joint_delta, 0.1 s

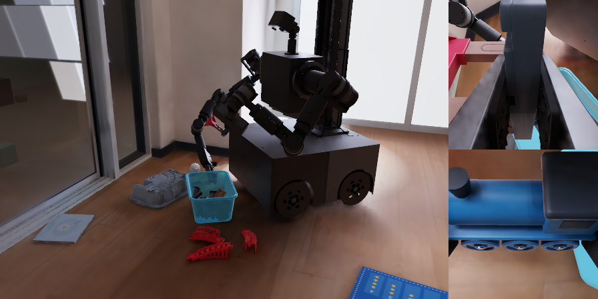R joints 139 -65 -2 55 124 -44 24, 342 -191 61, -8 68 -73, 44 68 58, 66. L joints -128 -78 129 -103 -82 84 85, 349 80 436, -22 -81 -55, -64 54 -54, 11. Camera 944 1683 950, -32 -88 -34, -94 34 0

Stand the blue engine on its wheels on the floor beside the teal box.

R516503466500541507729495 L500500500500500500500489
